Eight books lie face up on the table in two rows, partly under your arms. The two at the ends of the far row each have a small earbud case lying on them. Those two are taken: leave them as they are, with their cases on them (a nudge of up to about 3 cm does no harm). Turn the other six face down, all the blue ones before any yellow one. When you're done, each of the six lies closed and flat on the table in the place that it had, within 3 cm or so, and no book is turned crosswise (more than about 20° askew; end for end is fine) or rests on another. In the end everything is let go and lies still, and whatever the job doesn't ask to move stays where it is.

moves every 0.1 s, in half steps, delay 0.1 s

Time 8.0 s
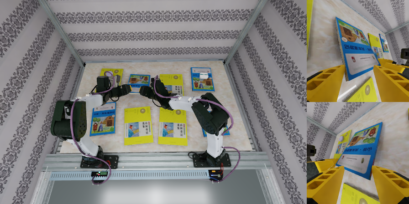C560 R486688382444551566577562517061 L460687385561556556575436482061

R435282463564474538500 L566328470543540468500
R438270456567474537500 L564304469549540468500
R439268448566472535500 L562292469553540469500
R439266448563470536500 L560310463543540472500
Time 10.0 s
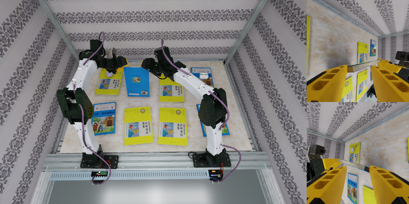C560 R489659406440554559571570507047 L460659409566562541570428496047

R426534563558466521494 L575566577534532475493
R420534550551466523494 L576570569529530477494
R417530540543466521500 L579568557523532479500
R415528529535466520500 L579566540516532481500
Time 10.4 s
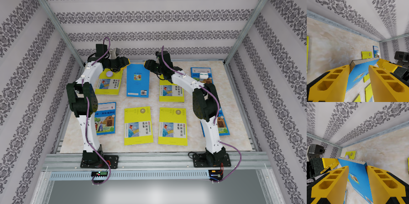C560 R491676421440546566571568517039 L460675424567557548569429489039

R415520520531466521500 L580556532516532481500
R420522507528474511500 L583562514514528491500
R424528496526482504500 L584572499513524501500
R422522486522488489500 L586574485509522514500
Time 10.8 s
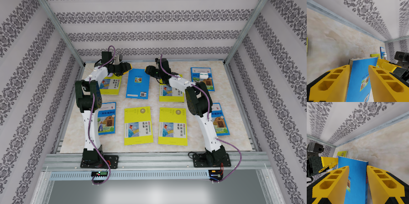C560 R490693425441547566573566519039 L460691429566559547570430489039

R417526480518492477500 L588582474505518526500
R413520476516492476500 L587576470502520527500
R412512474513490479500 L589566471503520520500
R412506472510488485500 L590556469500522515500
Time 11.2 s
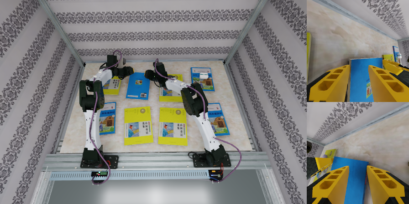C560 R490703426453555569584553514039 L461701429553569550582444490039

R413504470509486488500 L588552468500522511500
R409496468510482496500 L591544467499526504500
R408494466508480501500 L594538464497528497500
R408492466507478505500 L593536461496526494500
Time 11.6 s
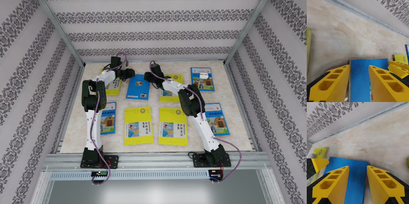C560 R490706426461559571589544511039 L461704429545573551587452490039

R408492466506476507500 L593534461495526491500
R408492466505474509500 L593534461494526489500
R409492464504474510500 L592530459492528488500
R409490464504474510500 L592530459492528488500
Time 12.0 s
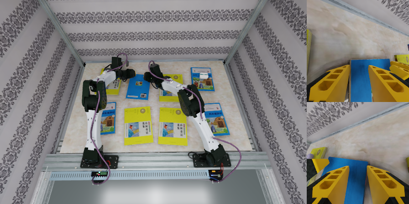C560 R490706426463560571590543511039 L461705429544573552588454490039

R409490464504474510500 L592530459492528488500
R409490464504474510500 L592530459492528488500
R409490464504474510500 L592530459490528487500
R438468478509482510500 L560528468491522490500
R466446493513488510500 L529526477492516493500
R493432506516494508500 L504520480493510495500
R519418518519500507500 L477514487492504499500
R522416504513500505500 L478470479496504499500
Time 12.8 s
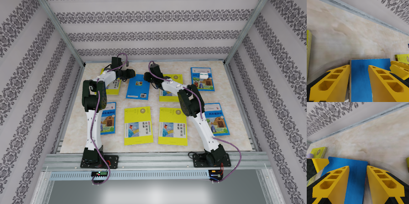C560 R490706425462559571590543512038 L461705429544573552588455489039

R522412489507500503500 L483426472499506497500
R515398474506502502500 L483404457499506497500
R510390463504504501500 L482386448501506496500
R490392444501504503500 L470388428499510497500
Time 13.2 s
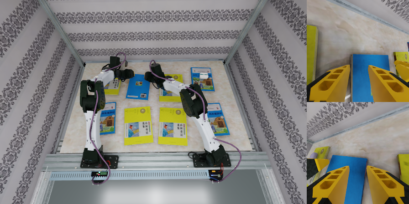C560 R492700422462560571590543512038 L459701426544575550589455490038

R478400435496504505500 L459406413494516498500
R437396419494502509500 L434428385486520499500
R411392411494500510500 L414442365478526500500
R392430403488498508500 L400454346476528501500
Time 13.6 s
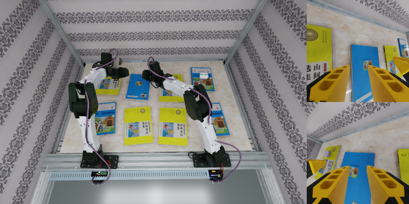C560 R486688413460560569588545512038 L451688414546576547588455487038

R386456403486498507500 L396460340477530499500
R384488396483500504500 L395478325477530499500
R383524389480502501500 L395490314475532499500
R383542389481502499500 L392506311473532502500
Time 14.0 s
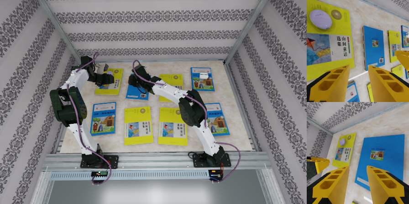C560 R465682395452563561585550515038 L430684394546582535589457485038

R385558390479500498500 L391512315474530505500
R407560409484500498500 L414520348478524502500
R426550432489502500500 L435524377482518502500
R446550462497504503500 L456548416487516501500
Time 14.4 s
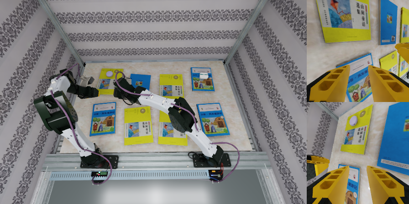C560 R442689373447567551583553516038 L408689370544587522590459484038

R453556477502506505500 L463572440491512501500
R468564489503506503500 L475576454493508497500
R475568497503506503500 L481578467493506497500
R483562495504506501500 L492564477493504495500
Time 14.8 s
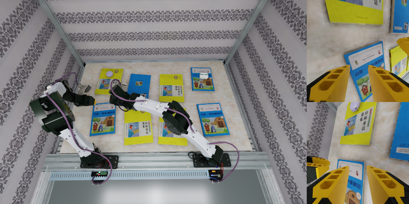C560 R437697369446568550582555515038 L403699362544588518589459482038

R489560496 L500550485495502496500
R494556498503506499500 L505538487496502494500
R497552501503506497500 L508534486494500493500
R502552501501506496500 L510530485492500493500
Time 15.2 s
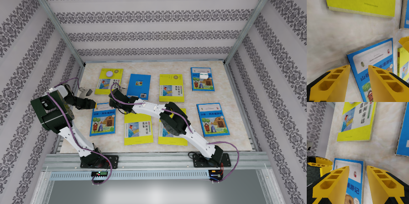C560 R436702368445568549582555515038 L403705362544588517589459482038

R507556498500504494500 L511528483492500493500
R520582488493504484500 L511528478490500494500
R532608480488504476500 L510530474485500494500
R539616477485504473500 L509532471484500496500
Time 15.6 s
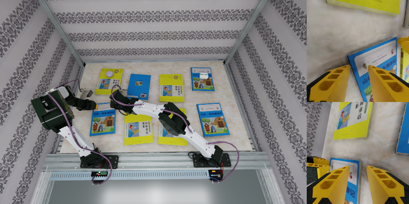C560 R436706368446569549583554515038 L403707361544588517589459482038

R549628470483502467500 L509534467483500495500
R549626470483502467500 L509534467483500495500
R549626470483502467500 L509534467483500495500
R549626470483502467500 L509534467483500495500
R547626469483502467500 L509534467483500495500
R549626470483502467500 L509534467483500495500
R549626470483502467500 L509534467483500495500
R549626470483502467500 L509534467483500495500
R549626470483502467500 L509534467483500495500
R523590475489496478500 L517526468484498492500
R498556478495492491500 L523520468487496490500
R500562472492492488500 L526520467487496490500
R502568468489492485500 L528522468485498488500
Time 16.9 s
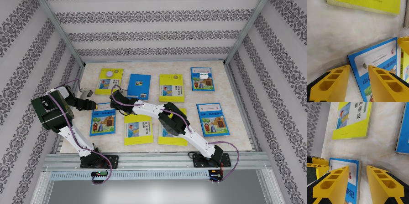C560 R436706368446569549583554515038 L403707361543588518590460482038

R499568470491494484500 L528522468484498487500
R495568468491494484500 L528522468482498486500
R497568469491496484500 L528524466482498486500
R499568470490496483500 L530524469482498486500
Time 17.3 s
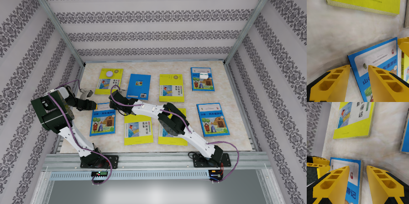C560 R434706367446568549582554516038 L403707361543588518590460482038

R500568472489498485500 L532526468482498484500
R501568475489498485500 L532526468481498484500
R501568475491498486500 L534528468481498484500
R501568475491500486500 L534528468481498484500
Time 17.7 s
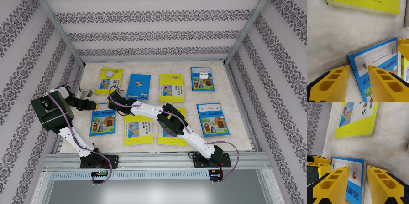C560 R433706367445568549582554516038 L403707361543588519590460482038

R498564473490498487500 L539526468481500484500
R495562470490498487500 L540524469481500482500
R482550463491494494500 L551520469483500478500
R469540458492492499500 L560514468482502476500
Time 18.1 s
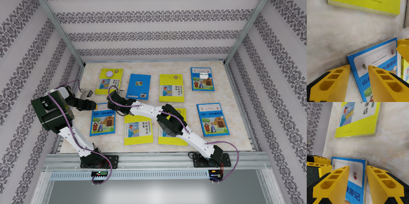C560 R432706367445568548582554516038 L403707361543588519590460482038

R452512453496488509500 L570506470484502470500
R434484450499486519500 L581498470485504466500
R426416449504482538500 L591472467488504461500
R416348447510478556500 L598444464489506457500
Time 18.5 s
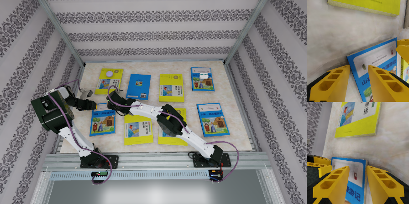C560 R432706367446568548582554516038 L403707361543588519590460483038

R419318449513476565500 L599414466494508457508
R421286449515474575500 L600384471501510455508
R428262454518472580506 L596366474507510455509
R432246460519472583506 L594358481511510457505
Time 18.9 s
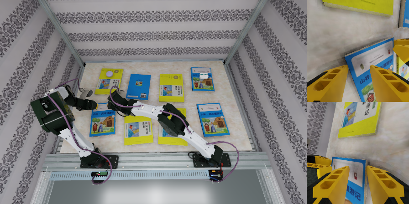C560 R432702365440564549578560518041 L405700360544588519590460481049

R435258463519474576500 L588372485511508457505
R440278466518476569500 L582390488510508459500
R439308463516478562500 L583416481504508458500
R441334459515478555500 L584434477498508456500
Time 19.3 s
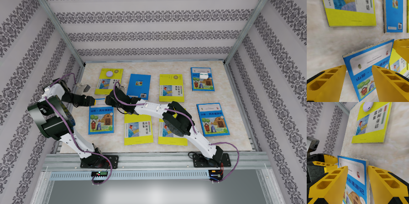C560 R432689366432554550570568521044 L405690362543587525590462477054

R439346459514478553500 L583440475496506455500
R438348460512478550500 L582442477496506455500
R438348460512478550500 L582442477496506455500
R439348459512478550500 L584442477496506455500
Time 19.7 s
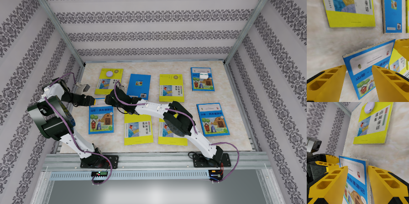C560 R432689366432553550569569521044 L405690362543587525590462477054

R439348459512476550500 L584442477496508455500
R439348459512476550500 L584442477496506455500
R440330455519482550500 L585424469499508454500
R441312449523486550500 L588406462499508452500
R447284438529486550506 L593374451506510453510
R453262428536488551506 L596346443512512453510
R462246422541490549508 L596328443521512457512
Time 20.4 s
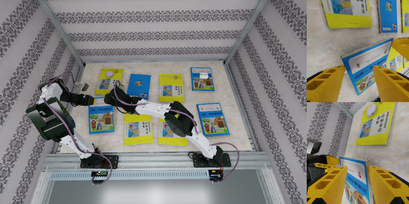C560 R432684365431551552568570522048 L406684360544586526589462475062

R468242423544492547505 L593320444527514459507
R473252427548492547505 L590328452533514461509
R476268430549492545500 L586340457536516463506
R478290435556492544500 L578374471542516465500
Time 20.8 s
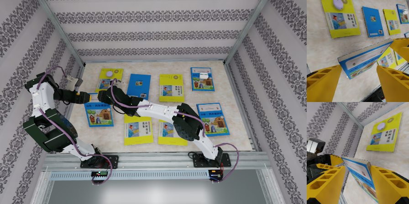C560 R432662359429538560564570532057 L407664356544582538589468467076

R481304441560492543500 L569400482549516468500
R485320440571492543500 L566418490560518468500
R488328439582492543500 L562426496569520472500
R480384436585490536500 L559436498577520475500
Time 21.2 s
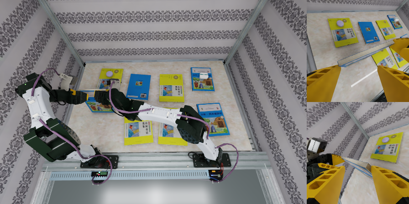C560 R432653357429522567563562547058 L408655355544572553588476459078

R472430435588488528500 L555438502582522477500
R473448427586484528500 L557450492582524479500
R472466418585480525500 L555460487581524480500
R473492416555482518500 L564476463555524475500
